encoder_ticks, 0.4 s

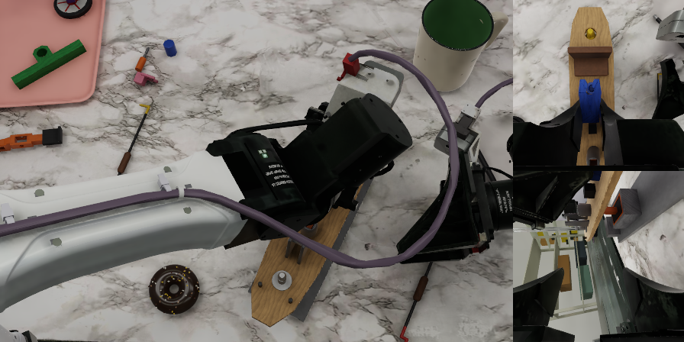R joints 1 99 42 -53 -77 -28, 173 -143 109, -7 98 -21, 14 -20 -97, 87. L joints -63 103 73 -18 -24 -26, 270 -64 122, 65 -33 -68, -44 -90 2, 19. Camera 1 -1 697, 41 6 -91, 4 -100 -5
2065,3180,2525,1450,1172,1728,87,1335,3216,2877,1838,1773,1754,19

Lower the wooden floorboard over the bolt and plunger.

2065,3180,2525,1450,1172,1728,87,1337,3242,2840,1878,1781,1754,5
